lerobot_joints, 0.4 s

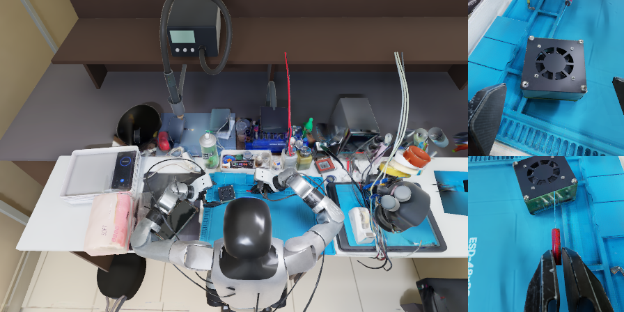R joints -58 -52 39 -8 42 43 54, 286 -24 53, 3 76 -65, 100 -8 -5, 6. L joints -30 78 -20 -16 -52 26 -54, 271 114 55, 24 -80 -54, -96 -29 1, 82. Camera -198 23 982, 57 3 -82, 2 -100 -2
{"right_j1.pos": -58.4, "right_j2.pos": -51.8, "right_j3.pos": 38.8, "right_j4.pos": -8.2, "right_j5.pos": 41.9, "right_j6.pos": 43.1, "right_j7.pos": 54.4, "right_grip.pos": 7, "left_j1.pos": -29.6, "left_j2.pos": 78.2, "left_j3.pos": -19.8, "left_j4.pos": -15.8, "left_j5.pos": -52.1, "left_j6.pos": 26.0, "left_j7.pos": -53.6, "left_grip.pos": 99}

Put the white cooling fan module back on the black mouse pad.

{"right_j1.pos": -58.4, "right_j2.pos": -51.8, "right_j3.pos": 38.8, "right_j4.pos": -8.2, "right_j5.pos": 41.9, "right_j6.pos": 43.1, "right_j7.pos": 54.4, "right_grip.pos": 0, "left_j1.pos": -30.5, "left_j2.pos": 71.1, "left_j3.pos": -24.8, "left_j4.pos": -14.5, "left_j5.pos": -46.5, "left_j6.pos": 24.6, "left_j7.pos": -49.9, "left_grip.pos": 100}
